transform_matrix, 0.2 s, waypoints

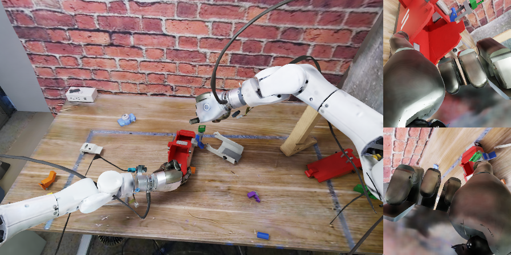R 643 -35 264, 51 5 -86, 4 -100 -4, 44, tips -4 -134 248, -1 -187 249, 12 -136 156, 36 -137 150, 50 -146 133. L 578 70 70, 96 -13 -25, -14 -99 1, 73, tips -50 130 231, -50 219 227, -16 150 130, 6 152 125, 21 163 111. Camera 35 -25 880, 68 4 -74, 7 -100 0
right matrix: 0.861 0.043 0.506 0.643 0.018 -0.998 0.053 -0.035 0.508 -0.036 -0.861 0.264; gripper: 0.044; thumb: -0.004 -0.134 0.248; index: -0.001 -0.187 0.249; middle: 0.012 -0.136 0.156; ring: 0.036 -0.137 0.150; little: 0.050 -0.146 0.133
left matrix: 0.246 -0.137 0.960 0.578 -0.029 -0.991 -0.134 0.070 0.969 0.005 -0.247 0.070; gripper: 0.073; thumb: -0.050 0.130 0.231; index: -0.050 0.219 0.227; middle: -0.016 0.150 0.130; ring: 0.006 0.152 0.125; little: 0.021 0.163 0.111

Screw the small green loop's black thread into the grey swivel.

right matrix: 0.861 -0.001 0.509 0.657 -0.017 -0.999 0.027 -0.026 0.509 -0.032 -0.860 0.224; gripper: 0.047; thumb: -0.003 -0.134 0.248; index: -0.001 -0.186 0.249
left matrix: 0.252 -0.136 0.958 0.577 -0.035 -0.991 -0.131 0.071 0.967 -0.001 -0.254 0.068; gripper: 0.030
